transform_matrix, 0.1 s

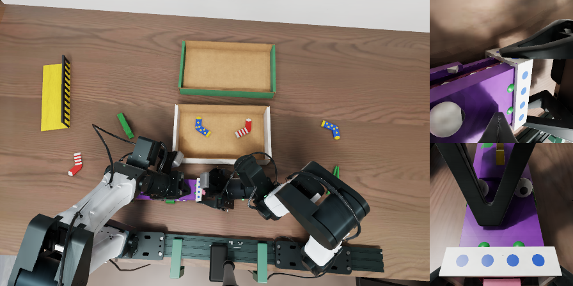R 160 61 23, -2 88 -47, 100 2 -1, 63. L 152 100 48, -1 -66 -76, 3 -76 65, 0. Camera 10 23 925, 31 1 -95, 6 -100 1
right matrix: -0.001 1.000 -0.022 0.160 0.473 0.019 0.881 0.061 0.881 -0.009 -0.472 0.023; gripper: 0.063
left matrix: 1.000 0.027 -0.006 0.152 0.017 -0.755 -0.655 0.100 -0.022 0.655 -0.756 0.048; gripper: 0.000

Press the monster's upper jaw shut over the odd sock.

right matrix: 0.008 1.000 -0.008 0.163 0.474 0.003 0.881 0.079 0.881 -0.011 -0.474 0.025; gripper: 0.022
left matrix: 0.998 0.055 -0.039 0.144 0.024 -0.834 -0.551 0.118 -0.063 0.548 -0.834 0.025
